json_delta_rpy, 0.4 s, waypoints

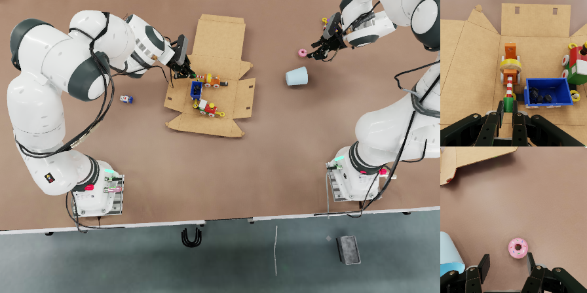R 523 -429 64, 26 55 -79, 88 -47 -4, 59. L 436 119 61, -11 -55 -82, -98 20 0, 16. Camera -255 16 1139, 31 0 -95, -6 -100 -1

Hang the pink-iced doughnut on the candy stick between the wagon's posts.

{"right": {"position": {"x": 13.6, "y": -7.3, "z": -0.3}, "rotation": {"roll": -0.2, "pitch": -1.9, "yaw": 0.5}}, "left": {"position": {"x": 0.4, "y": 0.1, "z": 0.0}, "rotation": {"roll": -0.1, "pitch": -0.1, "yaw": 0.0}, "grip": 0.00}}
